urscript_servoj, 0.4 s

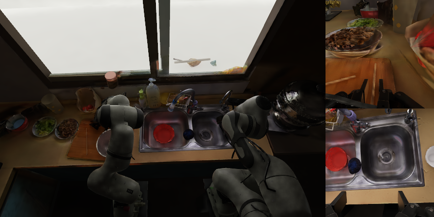R joints -7 -53 -2 -163 9 122 -8, 332 -316 318, 25 11 -96, -7 -99 -14, 88. L joints -19 48 36 -119 84 144 -157, 525 632 29, 12 90 -43, 99 -13 -1, 22. Camera -137 50 1235, 54 0 -84, -3 -100 -2
servoj([-0.1254, -0.9337, -0.0292, -2.8480, 0.1618, 2.1364, -0.1447]) # right
rq_move(2) # right
servoj([-0.3334, 0.8379, 0.6368, -2.0695, 1.4673, 2.5075, -2.7450]) # left
rq_move(191) # left

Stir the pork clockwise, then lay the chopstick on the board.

servoj([-0.1261, -0.9337, -0.0292, -2.8457, 0.1668, 2.1332, -0.1480]) # right
rq_move(0) # right
servoj([-0.3382, 0.8066, 0.6426, -2.0858, 1.4688, 2.5014, -2.7287]) # left
rq_move(190) # left
